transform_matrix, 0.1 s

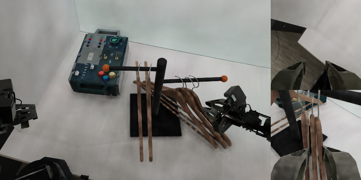R 334 -189 170, 55 65 -52, 76 -65 1, 21. L 153 440 183, 5 30 -95, 50 -83 -24, 39. Camera -88 5 835, 56 8 -82, 14 -99 0
right matrix: 0.330 0.764 0.555 0.334 0.399 -0.645 0.651 -0.189 0.856 0.007 -0.518 0.170; gripper: 0.021
left matrix: 0.865 0.499 0.047 0.153 0.465 -0.834 0.298 0.440 0.188 -0.236 -0.953 0.183; gripper: 0.039

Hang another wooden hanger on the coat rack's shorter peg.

right matrix: 0.306 0.802 0.514 0.344 0.413 -0.598 0.687 -0.190 0.858 0.002 -0.514 0.165
left matrix: 0.866 0.497 0.047 0.153 0.463 -0.835 0.297 0.440 0.187 -0.236 -0.954 0.183; gripper: 0.040
